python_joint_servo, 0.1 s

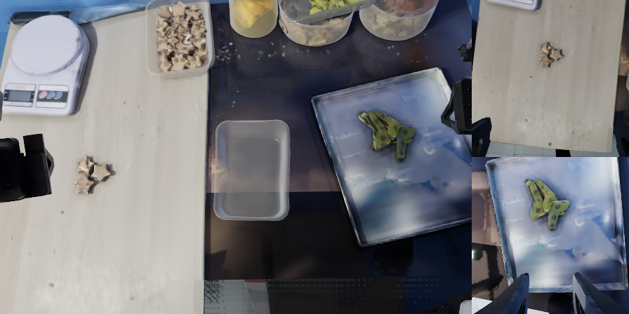R joints -20 83 72 -65 -15 -13, 295 -311 205, 31 17 -93, -7 -98 -20, 32. L joints 12 75 91 -80 6 12, 273 290 320, 45 -2 -89, -3 -100 1, 90. Camera -1 8 860, 41 1 -91, -14 -99 -8
right.servo_j([-0.348, 1.443, 1.261, -1.136, -0.266, -0.221])
right.gripper.move(0.032)
left.servo_j([0.209, 1.307, 1.580, -1.391, 0.109, 0.213])
left.gripper.move(0.090)

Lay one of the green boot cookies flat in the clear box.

right.servo_j([-0.359, 1.508, 1.196, -1.041, -0.322, -0.233])
right.gripper.move(0.031)
